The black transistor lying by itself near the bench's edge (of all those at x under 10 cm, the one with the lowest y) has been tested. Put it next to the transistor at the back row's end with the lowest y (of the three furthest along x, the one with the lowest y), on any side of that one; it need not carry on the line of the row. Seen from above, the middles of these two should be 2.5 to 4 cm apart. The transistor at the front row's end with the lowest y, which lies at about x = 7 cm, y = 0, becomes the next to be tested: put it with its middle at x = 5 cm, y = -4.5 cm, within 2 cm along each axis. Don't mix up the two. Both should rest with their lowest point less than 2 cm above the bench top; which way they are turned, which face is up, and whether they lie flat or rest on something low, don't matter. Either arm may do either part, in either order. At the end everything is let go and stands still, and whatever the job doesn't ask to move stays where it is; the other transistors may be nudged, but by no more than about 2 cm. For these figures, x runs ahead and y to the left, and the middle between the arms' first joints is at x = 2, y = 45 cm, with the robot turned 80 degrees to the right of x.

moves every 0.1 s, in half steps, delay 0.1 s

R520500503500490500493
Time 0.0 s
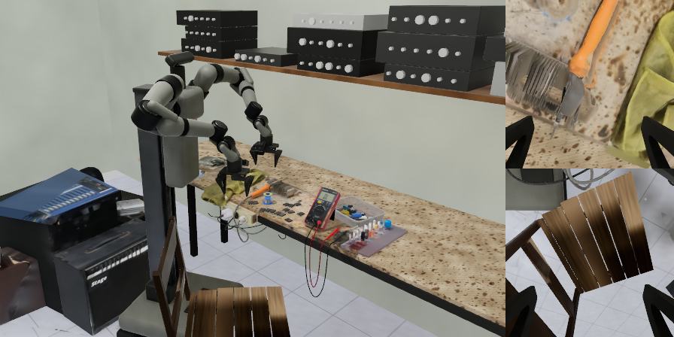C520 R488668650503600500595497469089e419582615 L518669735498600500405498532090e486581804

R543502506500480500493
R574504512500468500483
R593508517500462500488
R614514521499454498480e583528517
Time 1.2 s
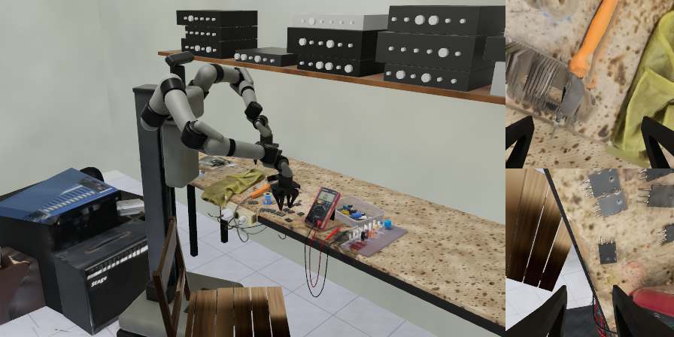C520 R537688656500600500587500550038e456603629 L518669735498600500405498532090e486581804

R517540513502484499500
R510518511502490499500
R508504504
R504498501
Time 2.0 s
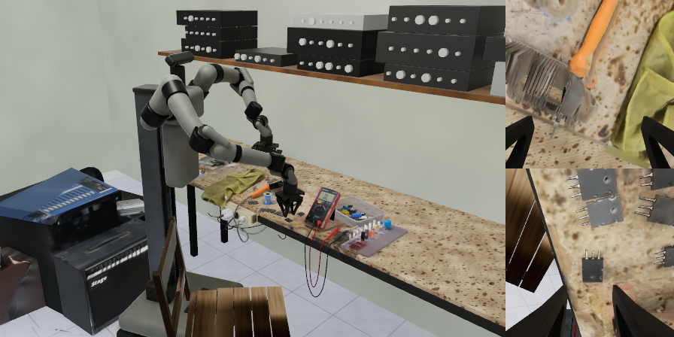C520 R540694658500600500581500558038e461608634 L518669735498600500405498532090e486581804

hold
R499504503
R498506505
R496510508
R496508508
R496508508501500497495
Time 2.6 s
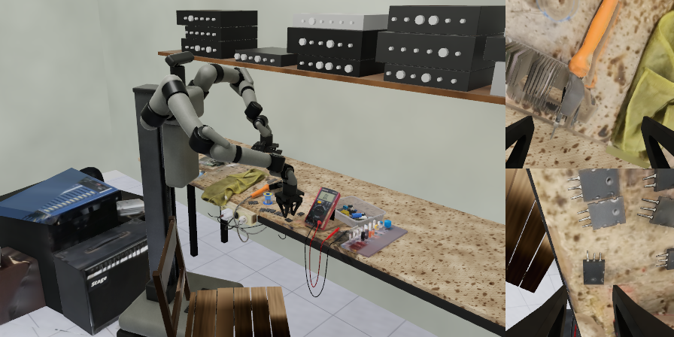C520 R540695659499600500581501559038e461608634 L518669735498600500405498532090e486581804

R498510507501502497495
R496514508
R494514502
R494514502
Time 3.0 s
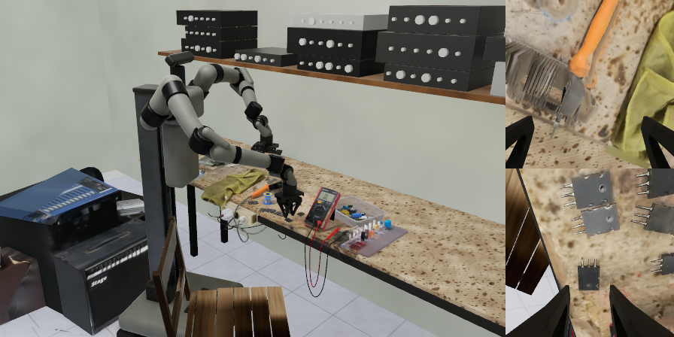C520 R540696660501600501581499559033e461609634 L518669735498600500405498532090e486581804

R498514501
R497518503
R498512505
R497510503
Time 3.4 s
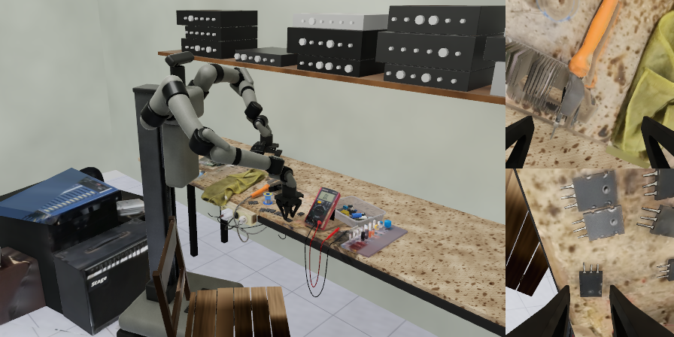C520 R540698660500600501581499558033e461610635 L518669735498600500405498532090e486581804

R498510501
R498512501
R497514503
R499512503
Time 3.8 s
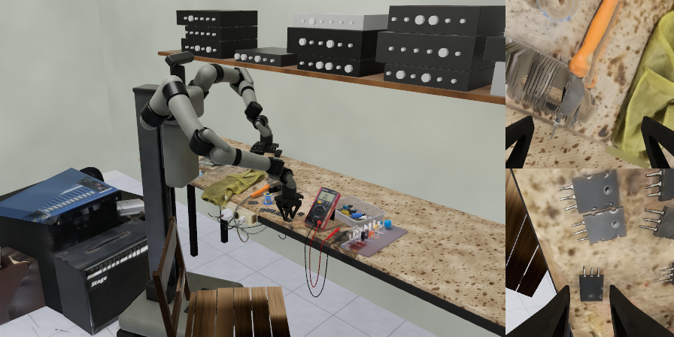C520 R540699660501600500581499558033e461611635 L518669735498600500405498532090e486581804

R499512503
R499512503
R500500500
hold
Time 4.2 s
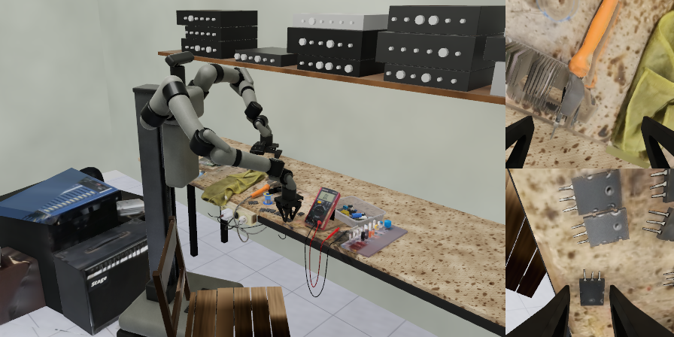C520 R540700660500600500581500558033e461611636 L518669735498600500405498532090e486581804

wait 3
R501498502
R501496502500500500492
R500498500500500500492
R498500501500500500489
R498500501500500500493
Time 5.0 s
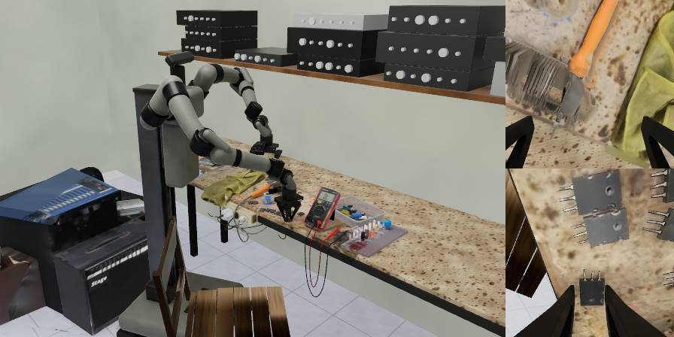C520 R540700660500600500581500558024e461611636 L518669735498600500405498532090e486581804

R499500503500500500488
R498500501500500500491
R498500501500500500493
R500500500500500500493
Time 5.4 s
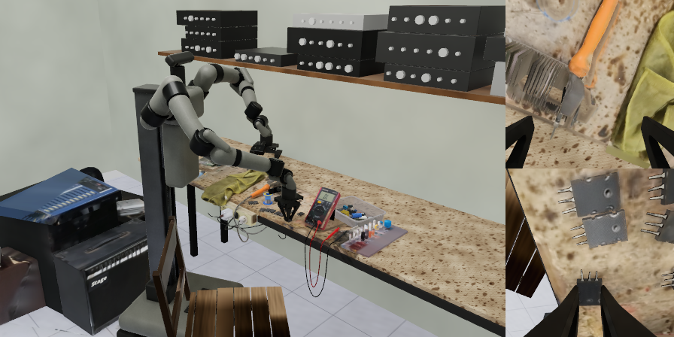C520 R539700660500600500581499559017e461611635 L518669735498600500405498532090e486581804

R500500500500500500493
hold
R500480511
R501458521
R513454555
R525462580
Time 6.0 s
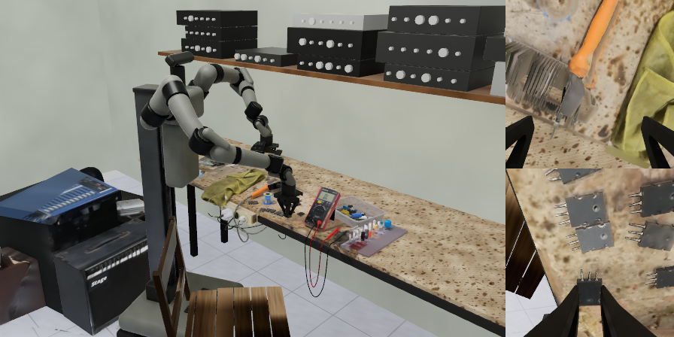C520 R540695663501600501582499558017e462610636 L518669735498600500405498532090e486581804

R535482604
R548492617
R560506591
R562514573
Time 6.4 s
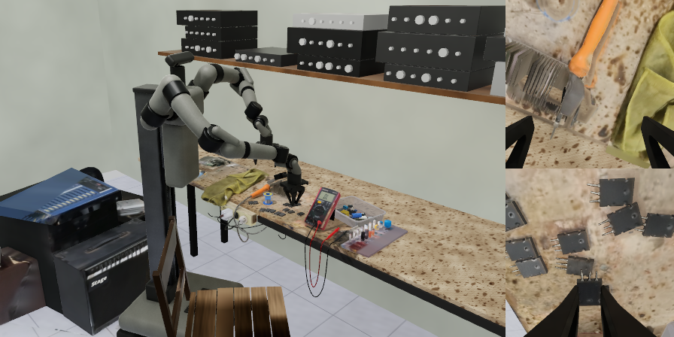C520 R548692681501600500581499558017e469611645 L518669735498600500405498532090e486581804

R544522552
R525526540
R513518523
R503506509
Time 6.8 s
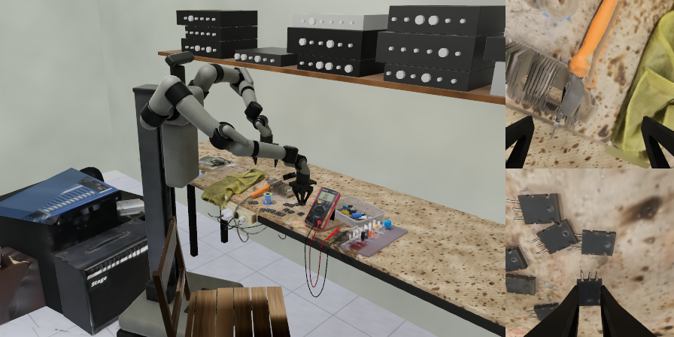C520 R556696690501600500581500558017e477612660 L518669735498600500405498532090e486581804

hold
hold
hold
R501502502501500502490
R501506502
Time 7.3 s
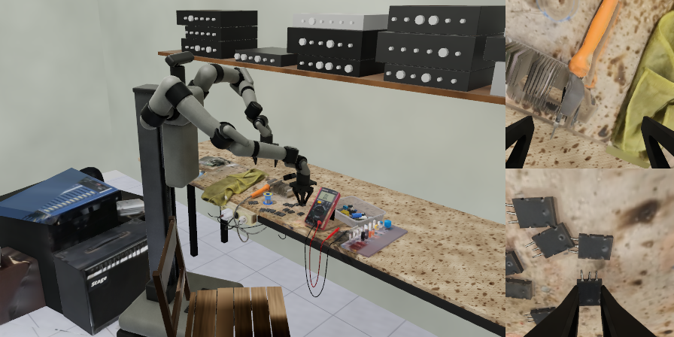C520 R556697690501600500581500558017e477613661 L518669735498600500405498532090e486581804

R499510503
R498512505
R499510503
R499508503
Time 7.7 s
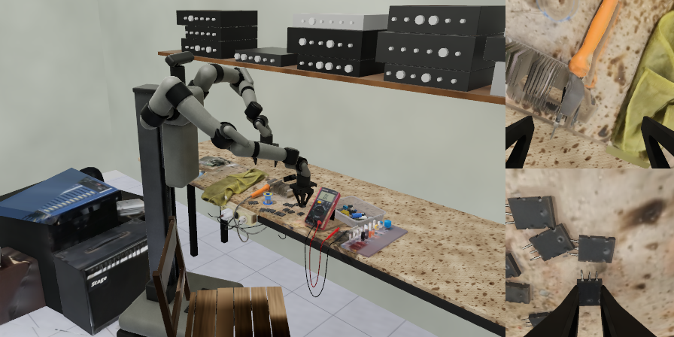C520 R556699690500600500581500558017e478613662 L518669735498600500405498532090e486581804

R501502504501500502514
R501500504
R499498504
R499500503500498500495
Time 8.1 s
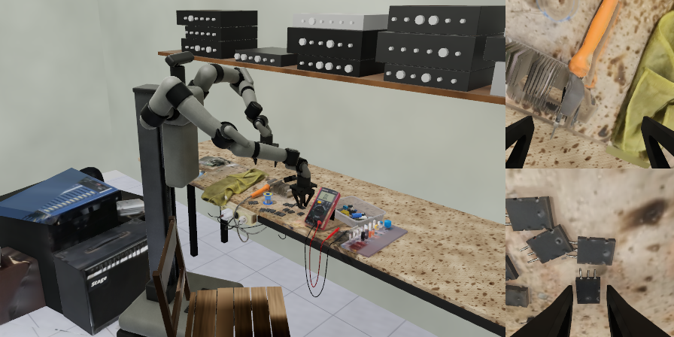C520 R556699690499600500582500558029e478613663 L518669735498600500405498532090e486581804

hold
R499498503500500500504
R497500499500500500506
hold
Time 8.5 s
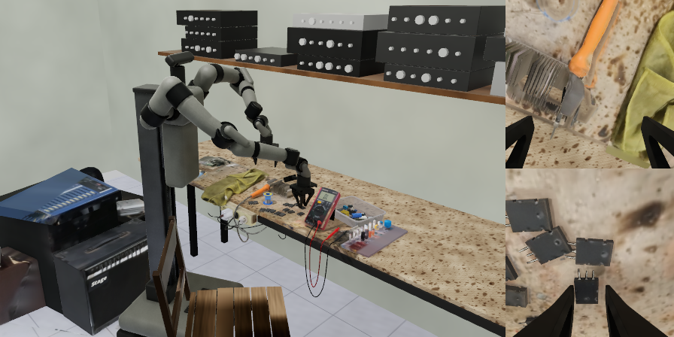C520 R557699691500600501581500558027e478613663 L518669735498600500405498532090e486581804

R498502494
hold
hold
hold
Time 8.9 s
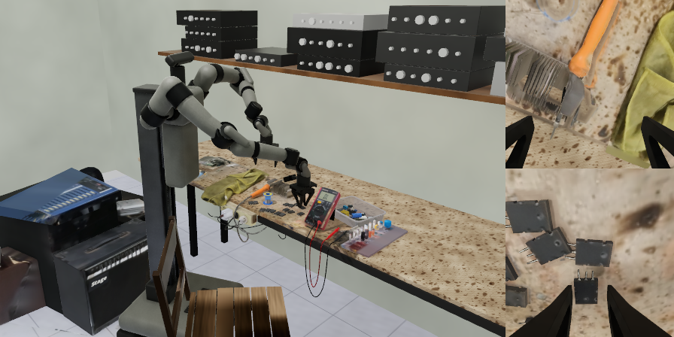C520 R556699690500600501581500558029e478613663 L518669735498600500405498532090e486581804

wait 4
R501494502
R500490500
R500482500
R501472496
R488466483
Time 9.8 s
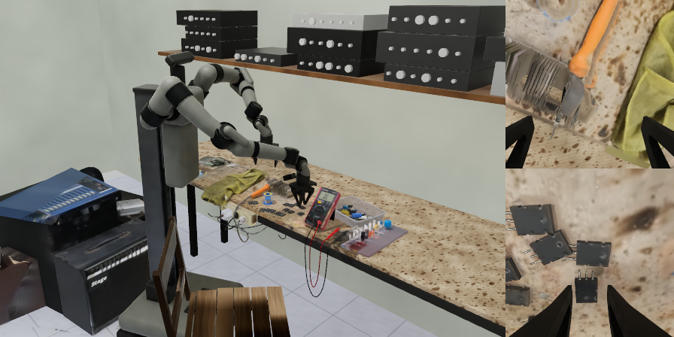C520 R556697691499600502581500558029e477613660 L518669735498600500405498532090e486581804

R471464468
R446478439496500501490
R430490417496500499490
R424508413496500501486
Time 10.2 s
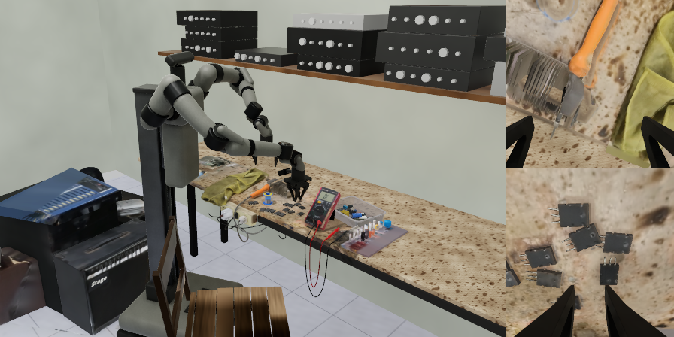C520 R548691686500600502580499560022e471611648 L518669735498600500405498532090e486581804

R430516417497502499492
R454522444499502498494
R471528468
R492516490
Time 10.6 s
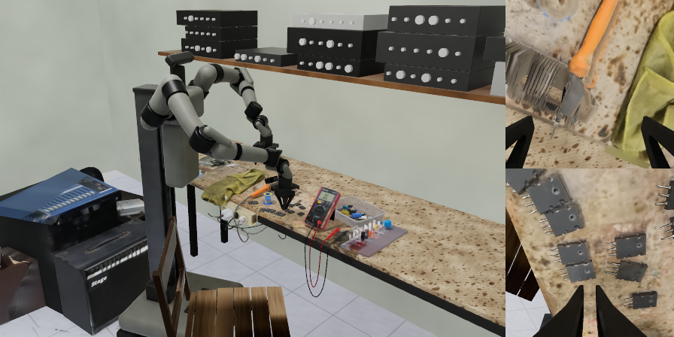C520 R536694672500600500581500559009e461608635 L518669735498600500405498532090e486581804

R494510500
hold
hold
hold
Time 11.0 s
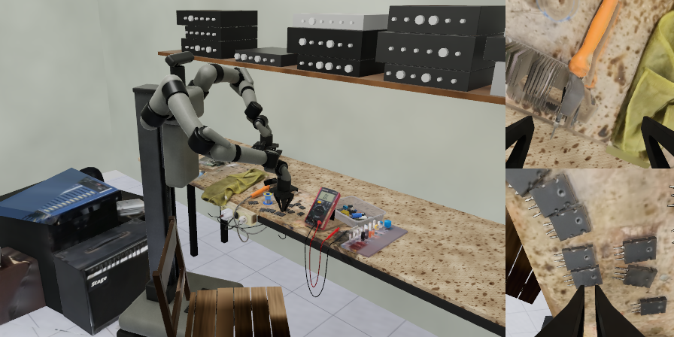C520 R535696672499600500581500559009e460609635 L518669735498600500405498532090e486581804

hold
hold
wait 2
R497506503
R494514506
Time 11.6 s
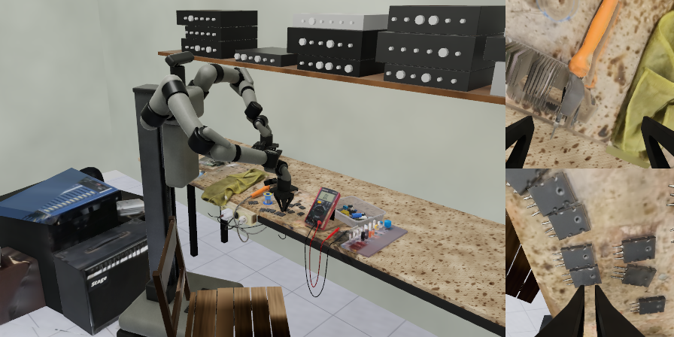C520 R535696672500600500581500559009e460609635 L518669735498600500405498532090e486581804

R492518507
R492516507
R499512503
R500510500
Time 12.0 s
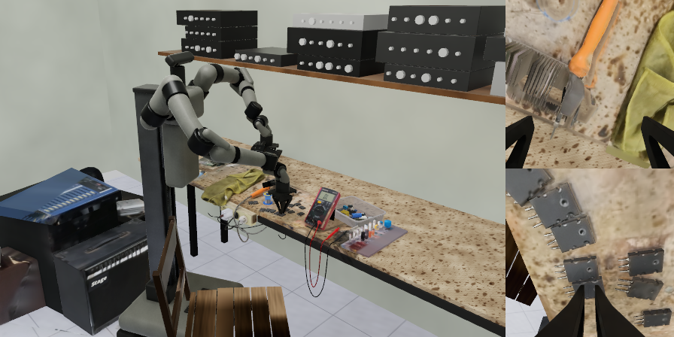C520 R534698673500600500580500560009e460610635 L518669735498600500405498532090e486581804

R501508502
R500508500
R501508497
R502506495
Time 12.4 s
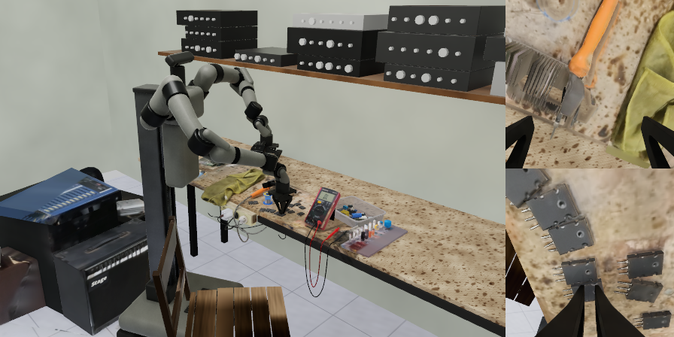C520 R534699673500600500580499560009e460611635 L518669735498600500405498532090e486581804

R503506486
R507506478
R509506471
R511508464
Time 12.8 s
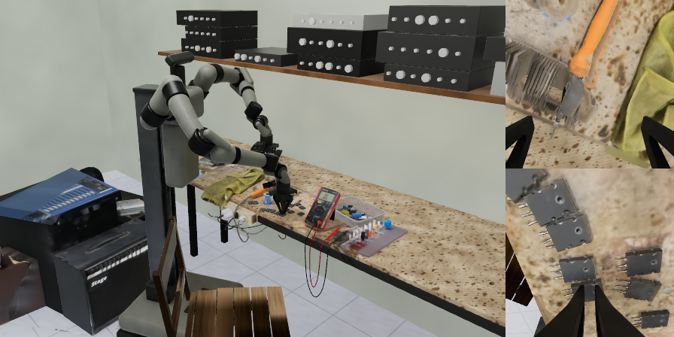C520 R535699672500600501579499561009e461611635 L518669735498600500405498532090e486581804

R510508462
R507508461
R507506466
R507506468
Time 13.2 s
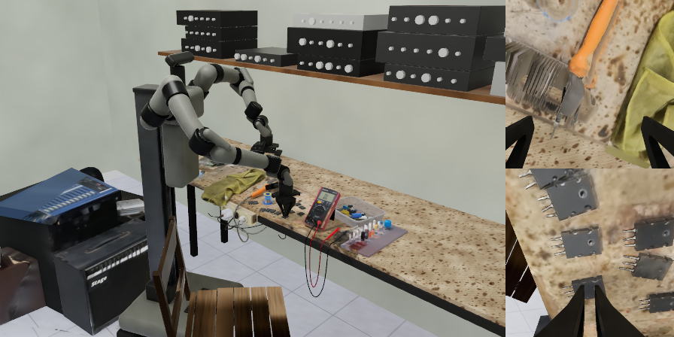C520 R537699667501600502580499560009e461610635 L518669735498600500405498532090e486581804

R503498478
R498488488
R490486514
R482488538
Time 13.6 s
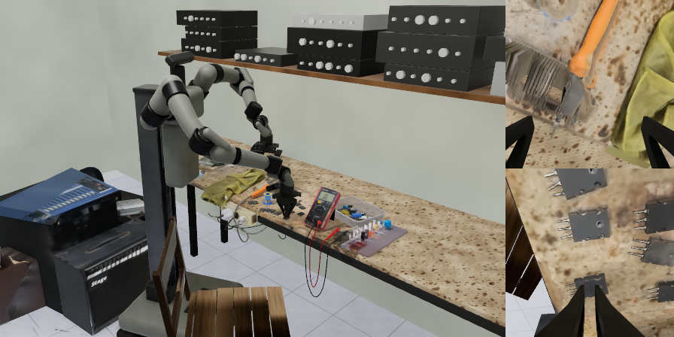C520 R537698665501600501580499560009e461610635 L518669735498600500405498532090e486581804

R480498544
R484506533
R492512513
R495516504
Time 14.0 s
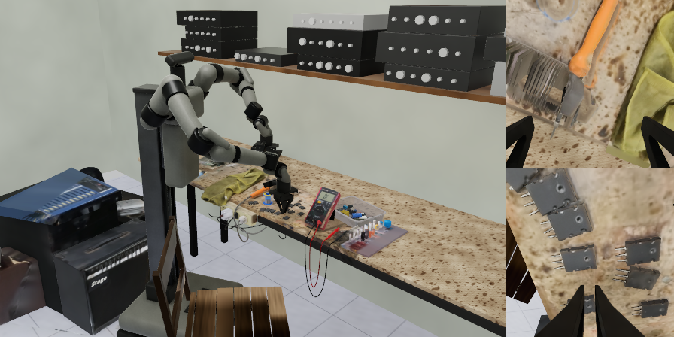C520 R535698672501600501580498560009e460610635 L518669735498600500405498532090e486581804

R499514498
R502508495
R510504488
R517502483
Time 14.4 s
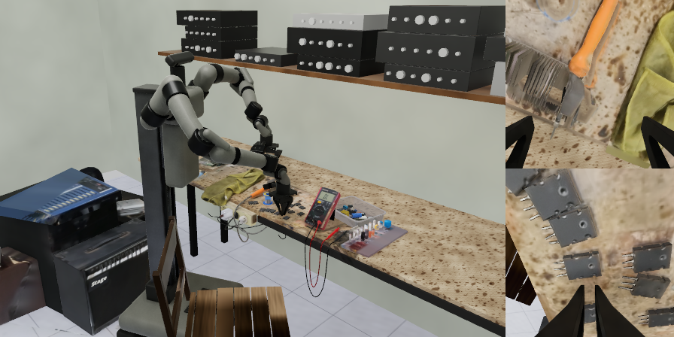C520 R534700671500600500580500560009e460611635 L518669735498600500405498532090e486581804

R524498479
R523498477
R519498487
R514498491
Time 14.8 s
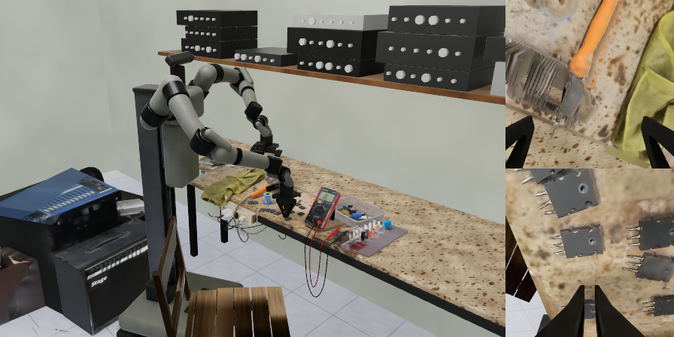C520 R538700667499600500580501560009e462611636 L518669735498600500405498532090e486581804

R510498498
R508498499
R505498502
R504498501
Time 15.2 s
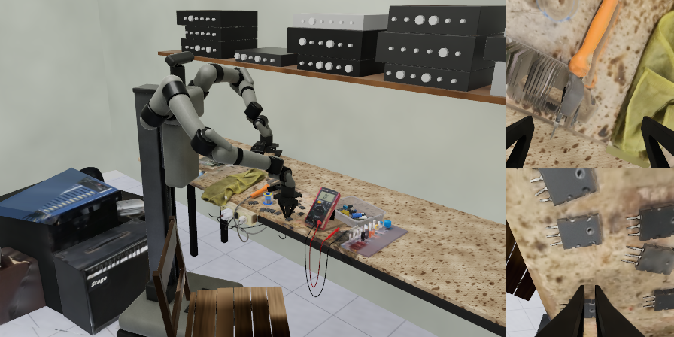C520 R539700666500600500580500560009e462611637 L518669735498600500405498532090e486581804

R504498501
R504498501
R504498501
hold
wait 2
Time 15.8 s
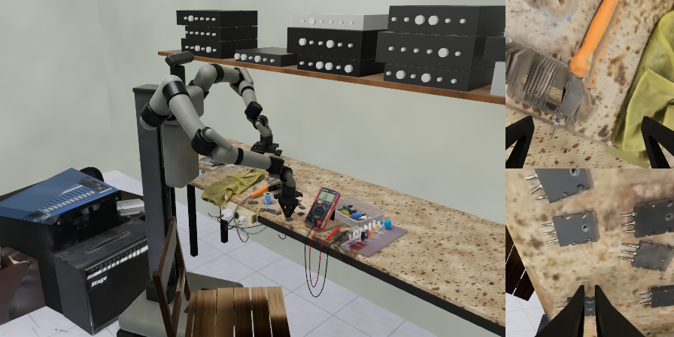C520 R539700666500600500580500559009e463610637 L518669735498600500405498532090e486581804

hold
R498480501
R499460503
R497434510498500501512
R496420506496502501512
R490422514498500501531
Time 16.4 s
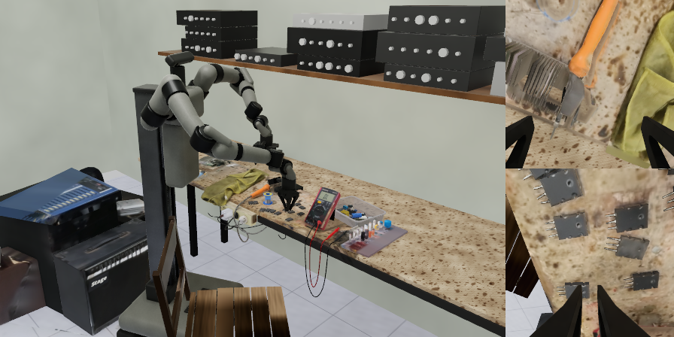C520 R540691669501600501580499560016e462607635 L518669735498600500405498532090e486581804

R487428517498500501525
R486448516497502503529
R488464513497502503518
R489484504497502503510
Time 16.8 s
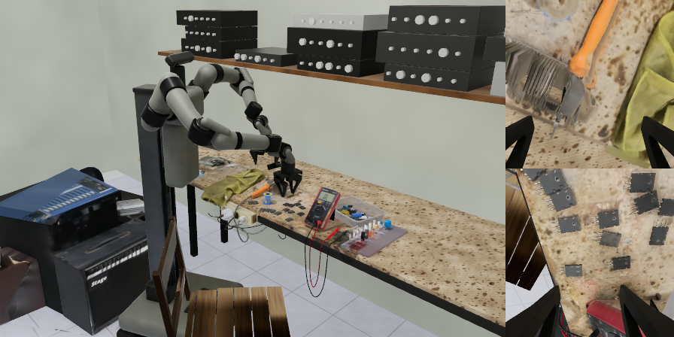C520 R539677673502600501580498560054e461600632 L518669735498600500405498532090e486581804

R489498498
R491504493
R492504495
R490504497
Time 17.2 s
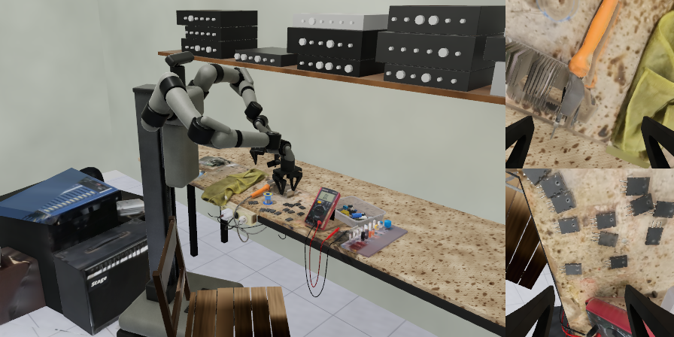C520 R539676674501600501580498560058e460599632 L518669735498600500405498532090e486581804

R495502498
hold
hold
hold
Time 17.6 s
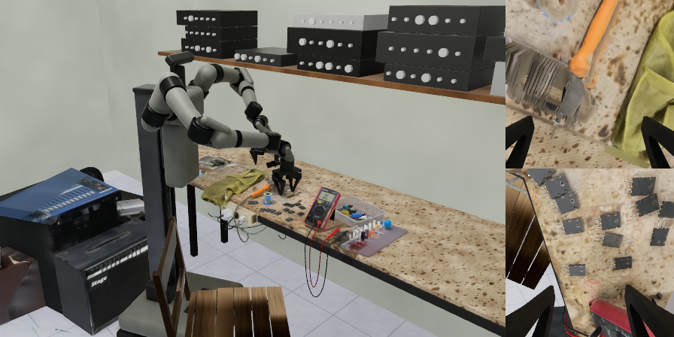C520 R538676673500600500581500559058e460599632 L518669735498600500405498532090e486581804

hold
hold
hold
hold
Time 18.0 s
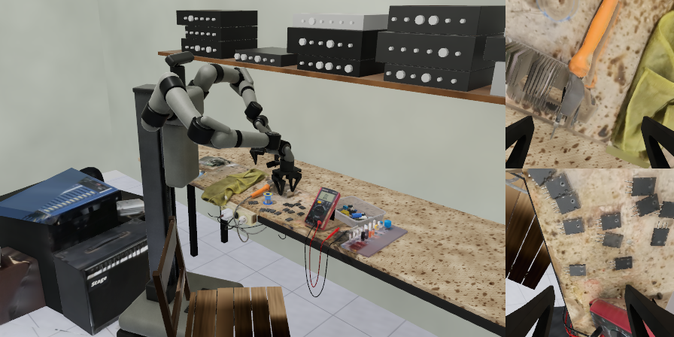C520 R538676673500600500581500559058e460599632 L518669735498600500405498532090e486581804

hold
hold
hold
hold
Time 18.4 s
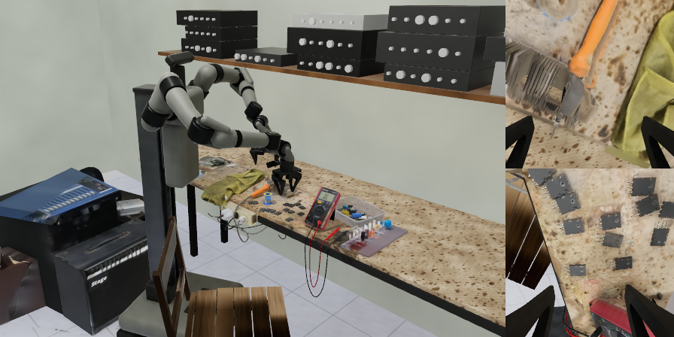C520 R538676673500600500581500559058e460599632 L518669735498600500405498532090e486581804

hold
hold
hold
